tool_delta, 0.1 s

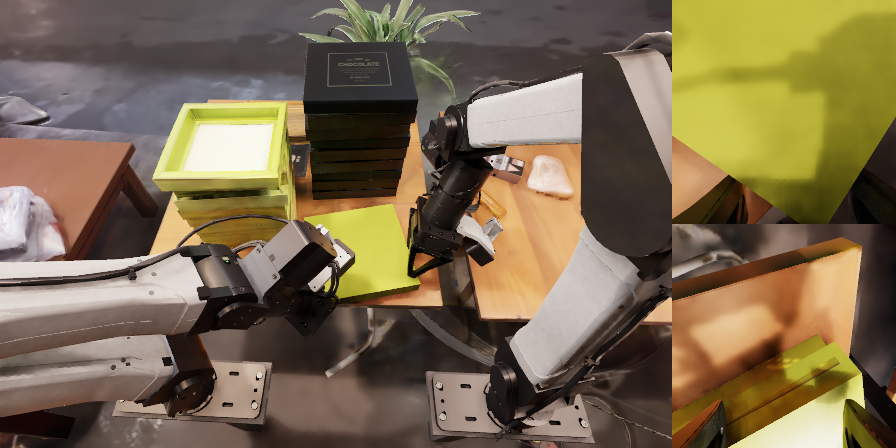R 128 515 292, -31 91 -29, -16 -34 -93, 59. L -32 534 232, 35 86 36, 72 0 -70, 51. Camera 559, -1 82 58, 100 1 0

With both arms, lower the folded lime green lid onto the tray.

R499496504504499497499 L517506501498507499499
